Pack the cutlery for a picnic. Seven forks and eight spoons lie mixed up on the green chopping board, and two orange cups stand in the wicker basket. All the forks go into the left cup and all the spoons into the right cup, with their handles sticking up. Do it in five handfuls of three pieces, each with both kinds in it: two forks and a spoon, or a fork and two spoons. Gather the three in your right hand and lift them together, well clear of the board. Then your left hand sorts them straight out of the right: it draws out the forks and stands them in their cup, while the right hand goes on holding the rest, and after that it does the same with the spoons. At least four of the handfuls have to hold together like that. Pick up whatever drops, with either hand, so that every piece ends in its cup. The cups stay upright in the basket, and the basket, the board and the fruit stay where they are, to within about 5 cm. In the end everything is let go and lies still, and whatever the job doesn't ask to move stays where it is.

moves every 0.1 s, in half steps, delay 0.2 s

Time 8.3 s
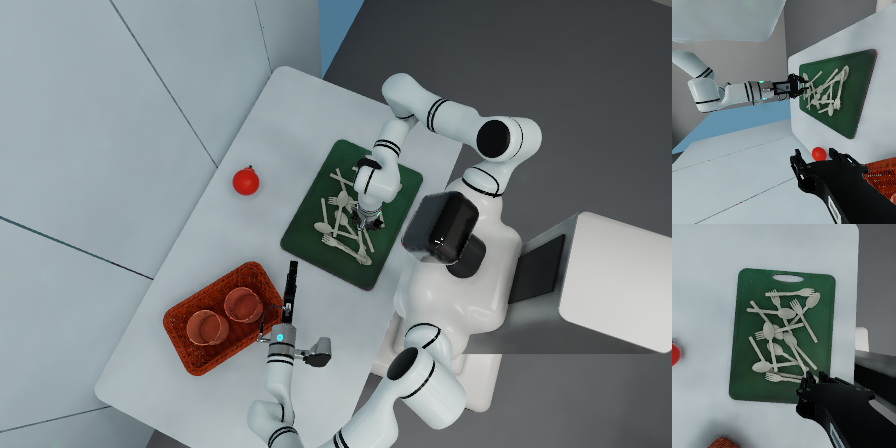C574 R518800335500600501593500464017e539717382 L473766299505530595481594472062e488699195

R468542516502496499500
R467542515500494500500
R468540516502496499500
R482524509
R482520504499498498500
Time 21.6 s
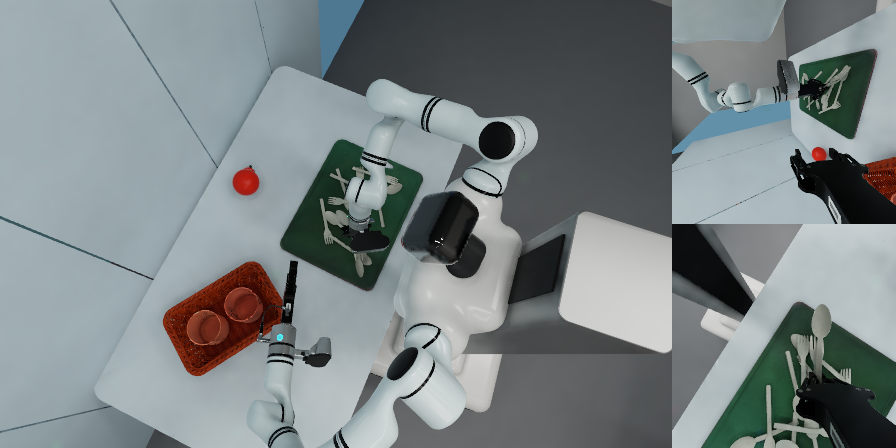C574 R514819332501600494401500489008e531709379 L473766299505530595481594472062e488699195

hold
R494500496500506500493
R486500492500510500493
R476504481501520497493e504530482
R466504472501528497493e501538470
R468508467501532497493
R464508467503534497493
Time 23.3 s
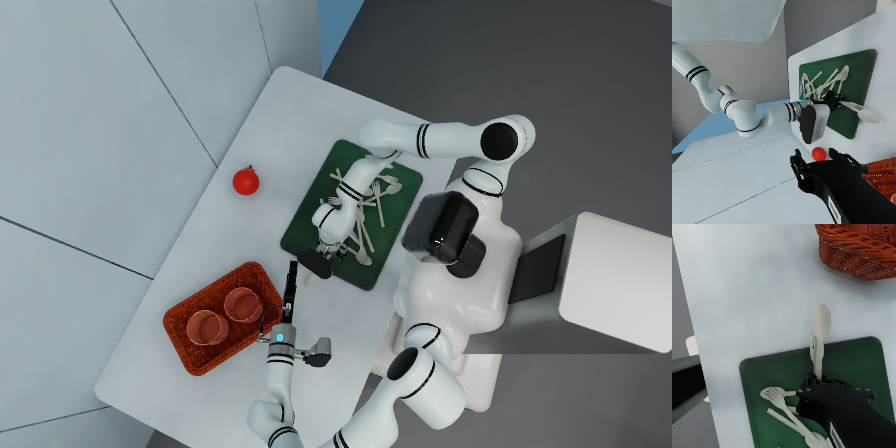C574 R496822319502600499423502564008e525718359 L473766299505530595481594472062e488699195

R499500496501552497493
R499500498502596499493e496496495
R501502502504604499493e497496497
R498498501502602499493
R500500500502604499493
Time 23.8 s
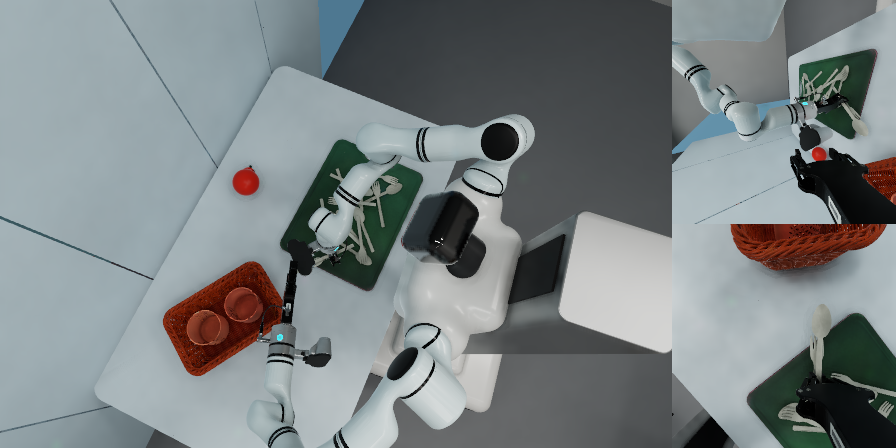C574 R495822318502600499476502597008e525719356 L473766299505530595481594472062e488699195

R504502500503602497493
R506510498501554497493
R504520500500510500493
R504514499e494494496
R502512499e491490493
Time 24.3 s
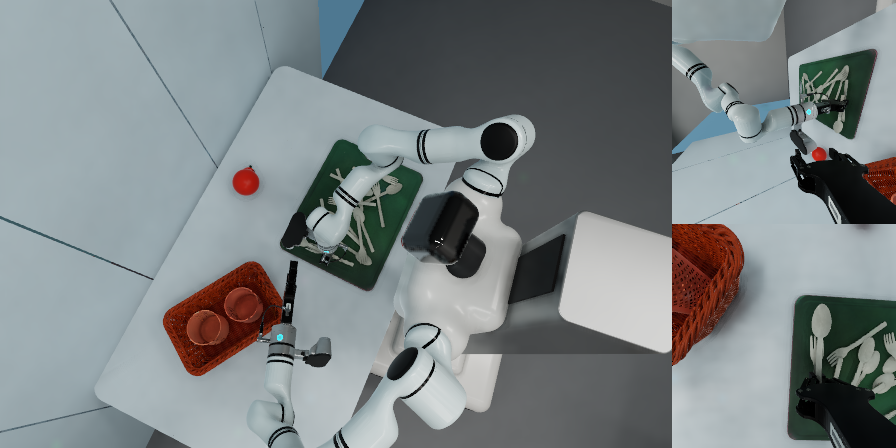C574 R495823318502600499540501592008e526720355 L473766299505530595481594472062e488699195

R494510500
R496514501
R501516497
R504514499
R504510499
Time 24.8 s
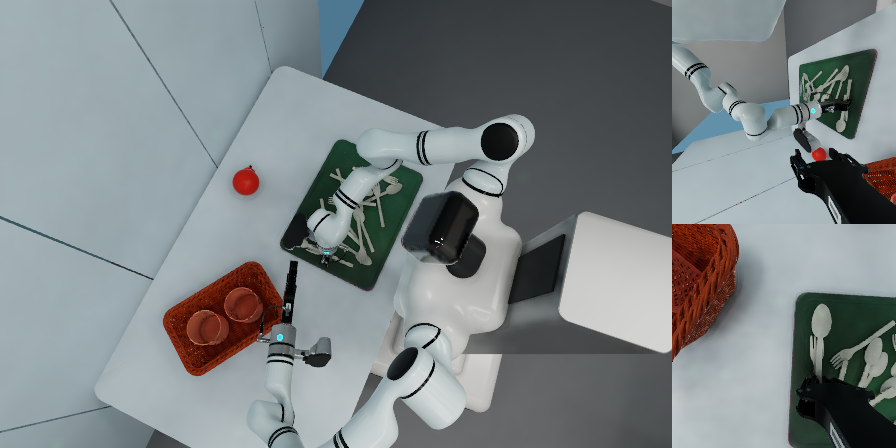C574 R495826318502600499540501591008e526720353 L473766299505530595481594472062e488699195

R502510499
R502506499502500499514e493492494
R503504501502500499509e492492496
R496498500500498500506
hold
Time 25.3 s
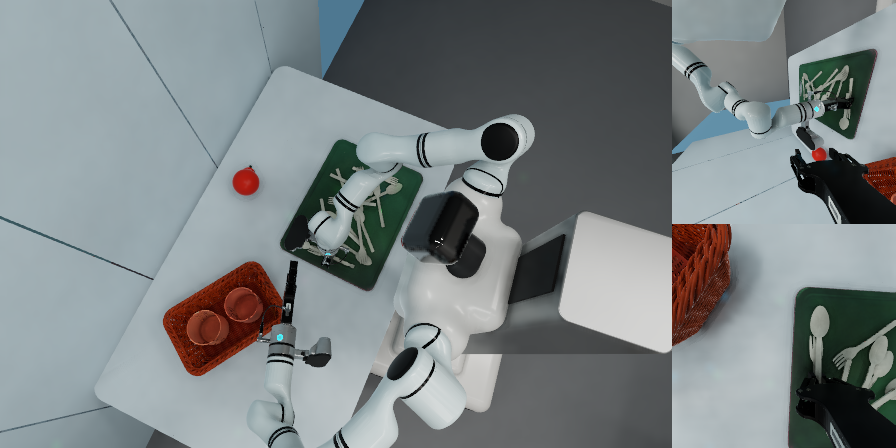C574 R496828318502600499540500591017e526720352 L473766299505530595481594472062e488699195

hold
hold
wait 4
R496494501501506502500
R493490505501510502500
R488486509501514502500
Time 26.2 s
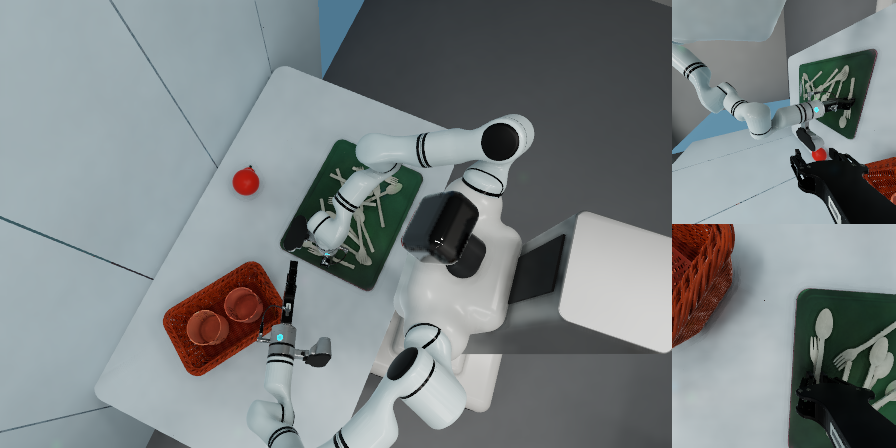C574 R495828319502600499542500591017e525720352 L473766299505530595481594472062e488699195

R485484512501520502500
R490494508501512502500
R495506504
R500510500
R504510499e496494495
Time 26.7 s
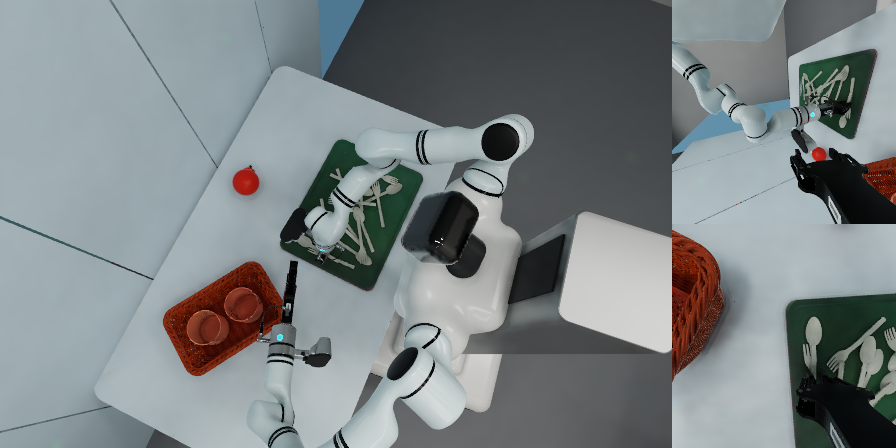C574 R492826321500600500552500586017e524718353 L473766299505530595481594472062e488699195

R504508499500502500483e494492496
R497500497498502501483
R498500501500500500492
R498500501500500500492
R500500500500500500492
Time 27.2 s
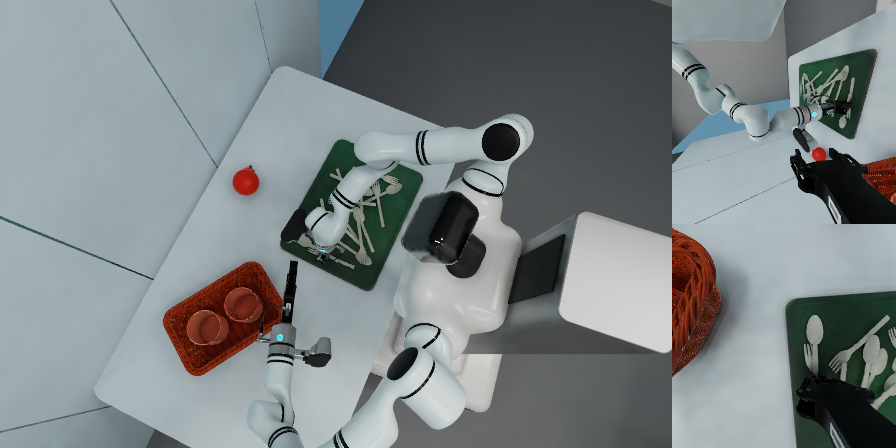C574 R493827321501600500552500585009e524718353 L473766299505530595481594472062e488699195

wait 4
R505498496501496502492
R511494494501490504492
R516492492502486506492
R514494493504484505492
R511496494501488504492
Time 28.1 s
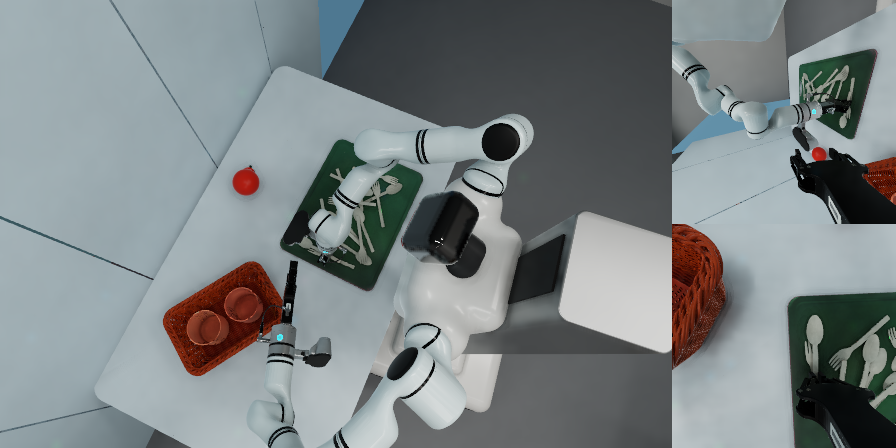C574 R495826319498600501548500588009e524717354 L473766299505530595481594472062e488699195

R506502498501494502492
R504508500501496502492
R503510501
R503508497
R502504499500498500514
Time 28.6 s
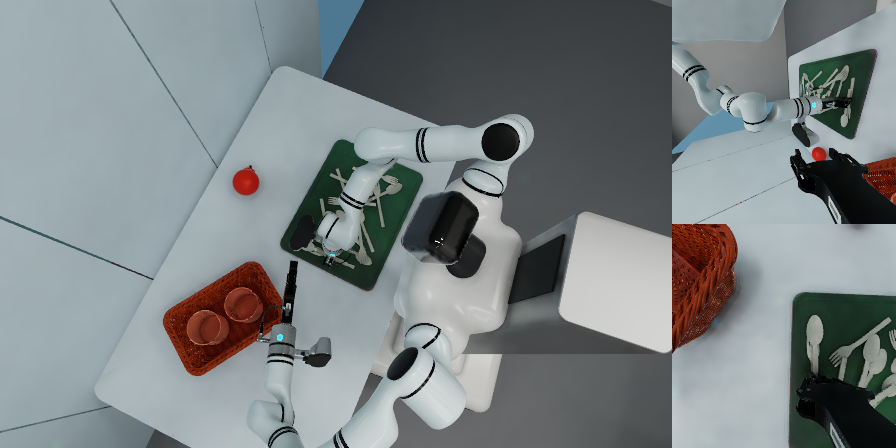C574 R496827318496600501542500591009e524717355 L473766299505530595481594472062e488699195

R501502502502498499509
R501502502502500499505
hold
hold
hold
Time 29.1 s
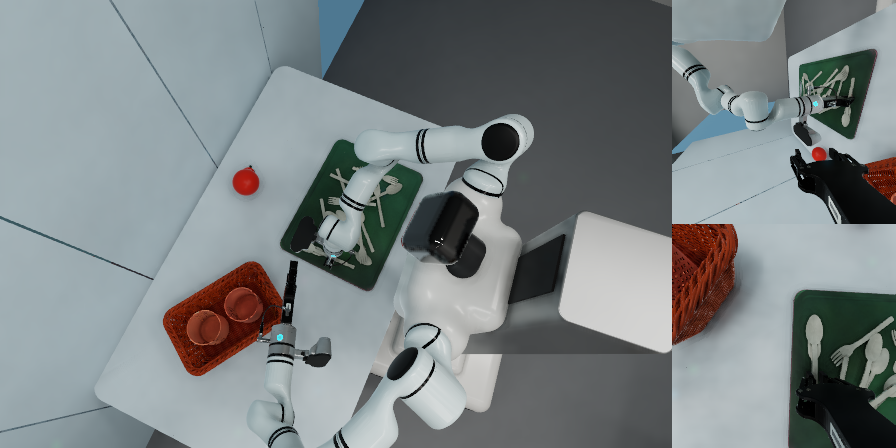C574 R497827318496600502541500591017e524718354 L473766299505530595481594472062e488699195

R498502501499500496500
R496504501495500491500
R496504501494502489500
R498506501496502489500
R499506498497502493500
R501506497
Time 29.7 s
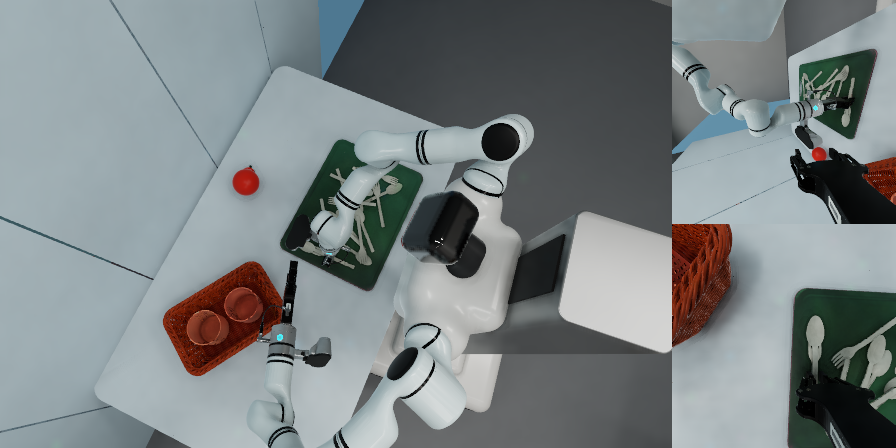C574 R496828319503600499541500591017e524718353 L473766299505530595481594472062e488699195

R501504497
R501502497
hold
hold
hold
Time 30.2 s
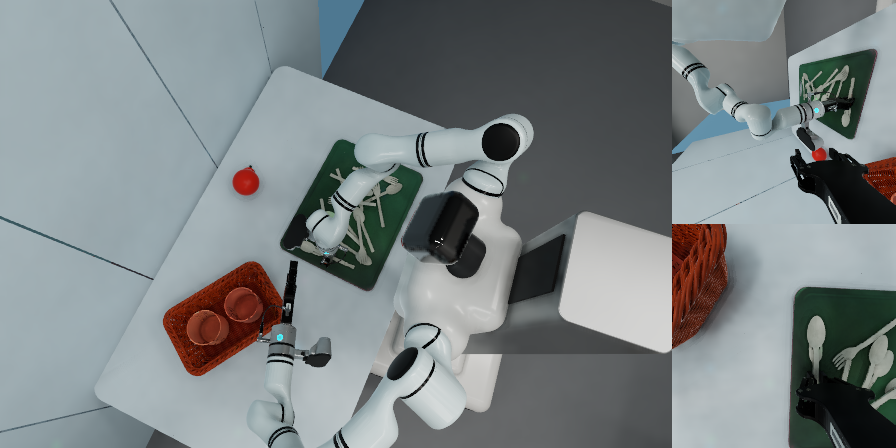C574 R496829319504600498542500591015e524719351 L473766299505530595481594472062e488699195

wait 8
R502500499
hold
R502500499500498500495
R502500499500498500495
hold
hold
hold
hold
R500502500
R500504500
R500504500500500500489
R500502500500500500489
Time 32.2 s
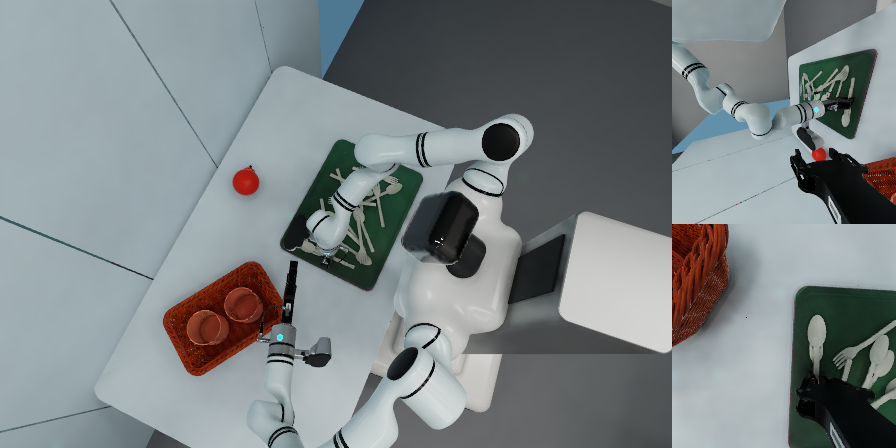C574 R496829318504600498541500591011e524719352 L473766299505530595481594472062e488699195

R501502502500500500492
R501502502500500500492
R501502502500500500492
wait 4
R501492502
R501482502
R501466504
R502452506500496500492
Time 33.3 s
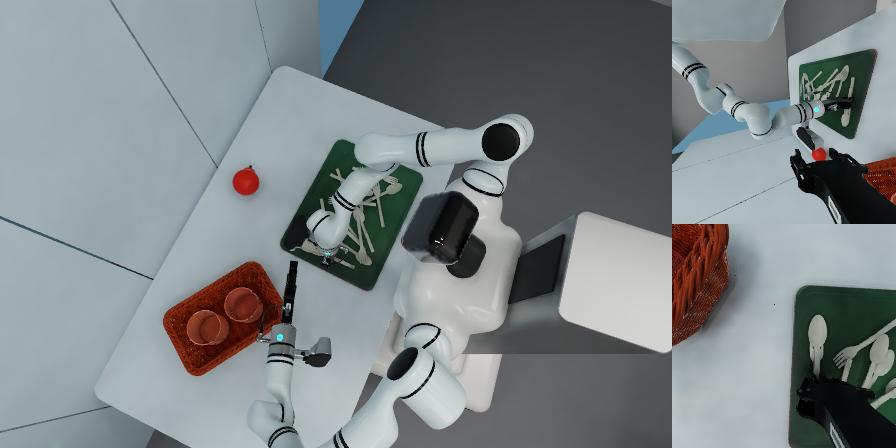C574 R497828318504600498541500591009e524717354 L473766299505530595481594472062e488699195

R510460515499484503492
R521474526499476503492
R535488536499470503492
R540496538500464504492
R539500536499464503492
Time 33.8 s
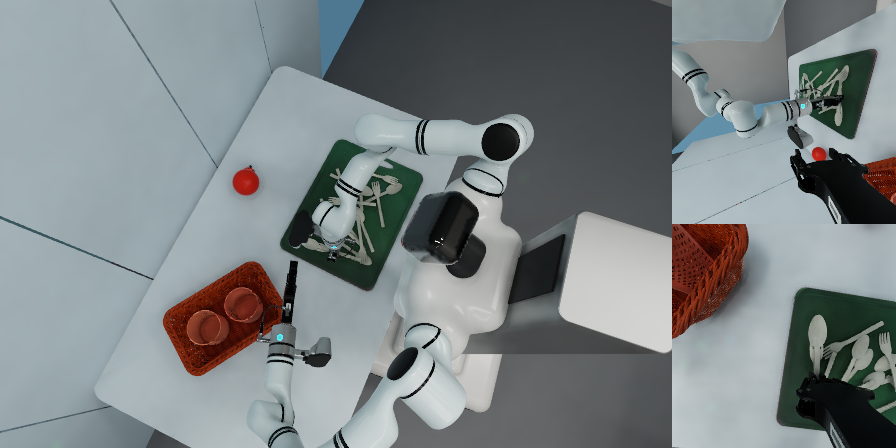C574 R502820322503600498525502597009e524713363 L473766299505530595481594472062e488699195

R532498529499468503492
R519498521499480503492e525512531
R515500516497476503492e526518529
R519502516498470501492
R515500511500480500492
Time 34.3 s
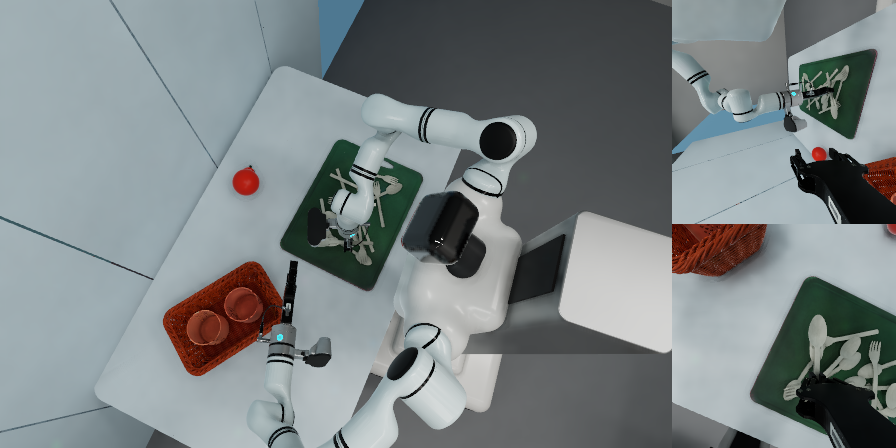C574 R509819328501600497496503600009e528713372 L473766299505530595481594472062e488699195

R507500508499480503492
R509500507497472503492e520512518
R507500508499480503492e523518515
R510502509498482501492
R512500508498474501492
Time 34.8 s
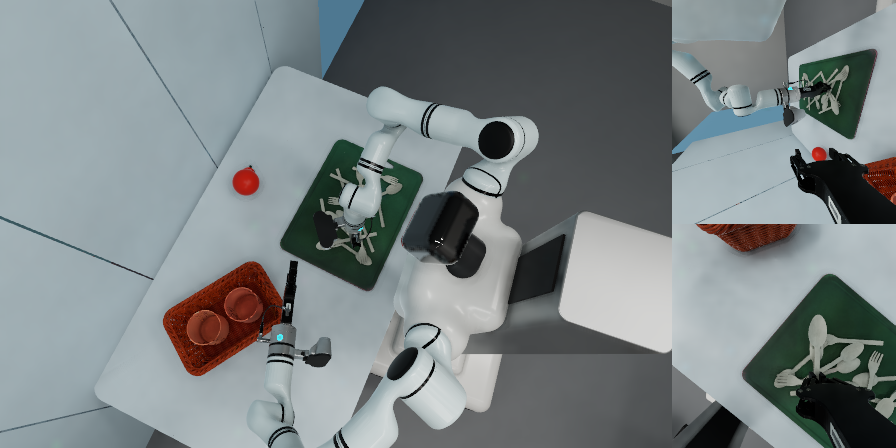C574 R512820331501600496474504597009e532714377 L473766299505530595481594472062e488699195

R507500508499482503492
R504500505499488503492e515514507
R503500503501486502492e517516506
R506502500501446502492
R502500495499404503492
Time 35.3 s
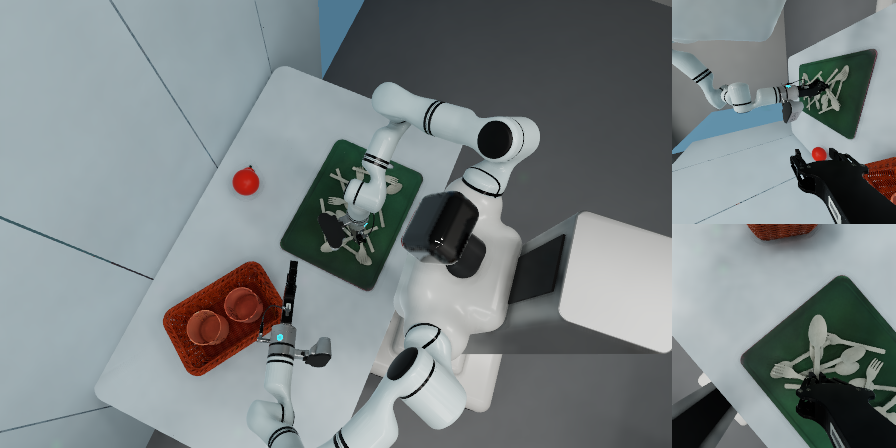C574 R514820333500600496458504590009e534714379 L473766299505530595481594472062e488699195

R495496498498396505492
R490496502498398507492e495488504
R493496503498398507492e500496504
R500500500500398504492
R498500501501444504492
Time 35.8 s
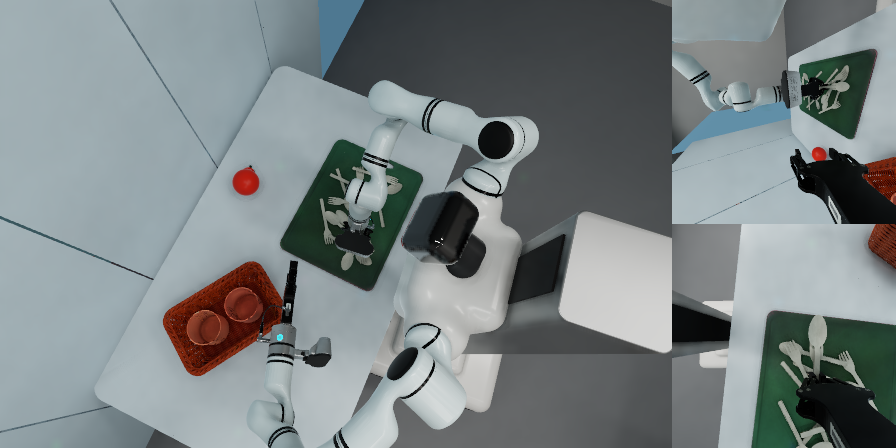C574 R515820332501600495401501514009e532711379 L473766299505530595481594472062e488699195

R491498499499490503492e500500500
hold
hold
hold
hold
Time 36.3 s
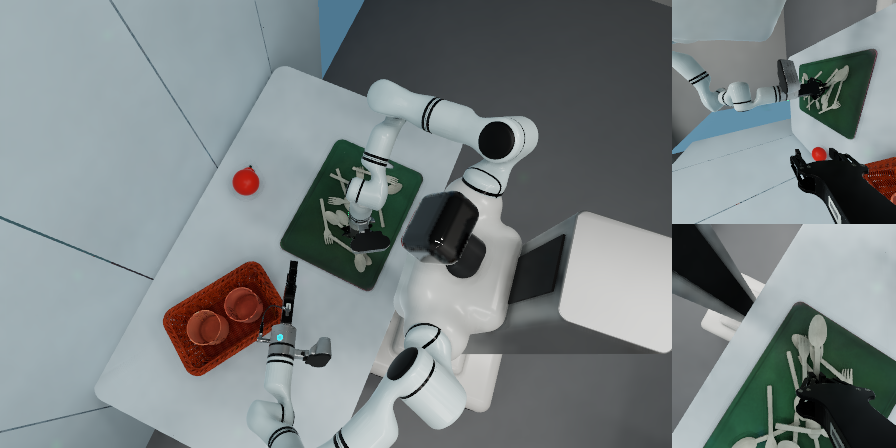C574 R515820332501600495401500489009e532711379 L473766299505530595481594472062e488699195

R503502501504500500492
R507506502507500502492
R516512496509498501492e511538483
R519516493511498500492e518548480
R520514490506500500492
R512512491
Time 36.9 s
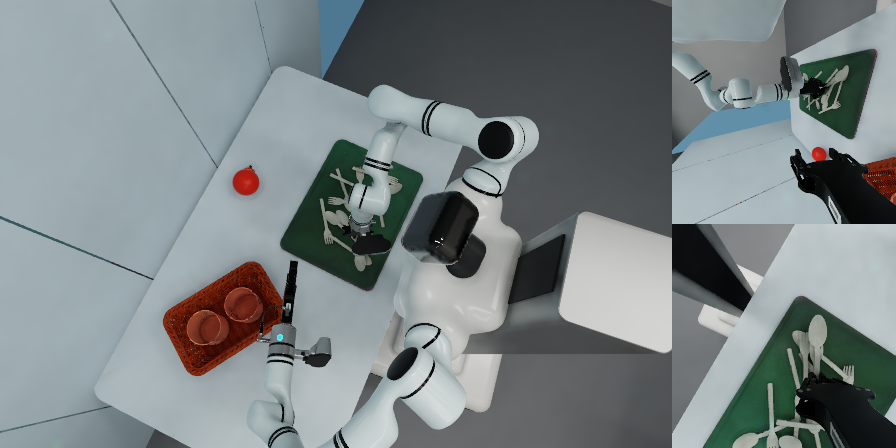C574 R516822333500600502401500490009e532714377 L473766299505530595481594472062e488699195

R507514495502498499492
R506512498e521532492
R501508497e526534496
R508510499
R505506496500500500514
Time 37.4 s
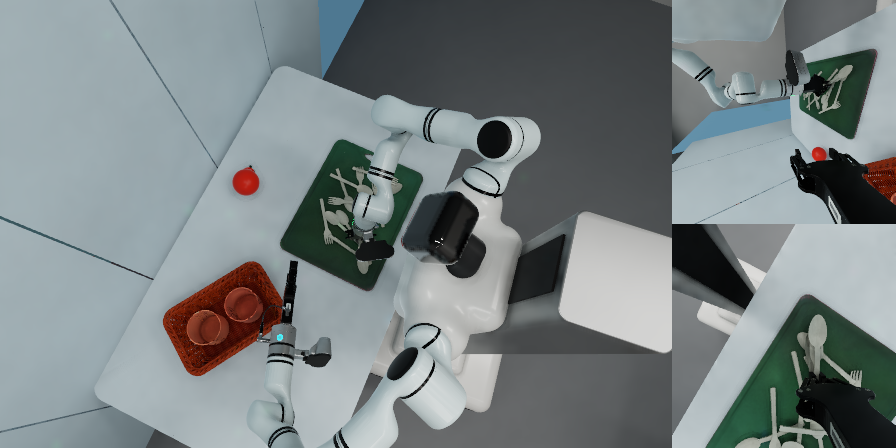C574 R517824332499600504401500489009e535720375 L473766299505530595481594472062e488699195

R500502496500500500509
R503500497500500500505
hold
hold
hold
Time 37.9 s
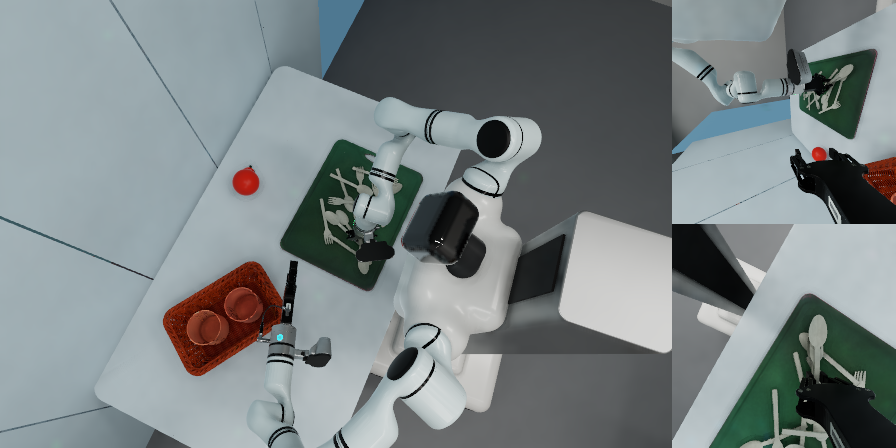C574 R518825332499600504400500490017e537722375 L473766299505530595481594472062e488699195

R502504499496500500500
R500506500490500497500
R500508504489500498500e532510522
R496508506489502500500e536514523
R504508505493504498483
R501502504497504499483
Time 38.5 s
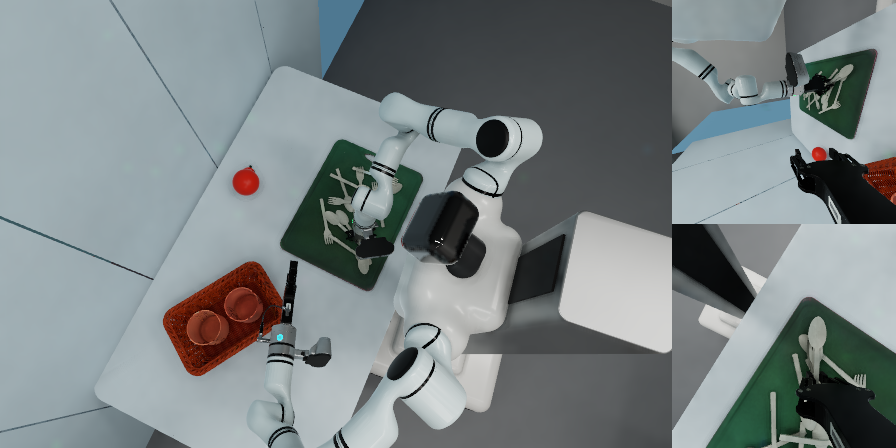C574 R518826332500600496401500488017e540723378 L473766299505530595481594472062e488699195

R499500503500502500492
R499500503500502500492
R499500503500502500492
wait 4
R500492500
R500482500
R493460498501500502492
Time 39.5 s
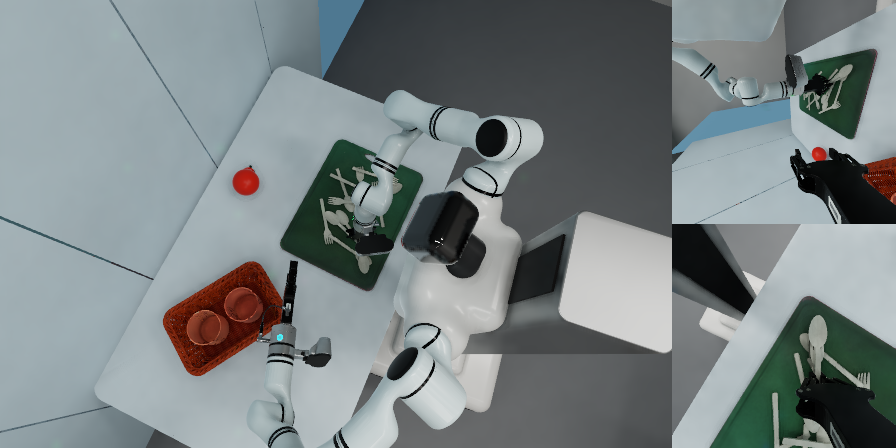C574 R518826332501600495400501491009e542723380 L473766299505530595481594472062e488699195

R487444500501504502492
R478436504500508500492
R473434508502514499492
R473442508503512501492
R474444505503512501492 Le510504492
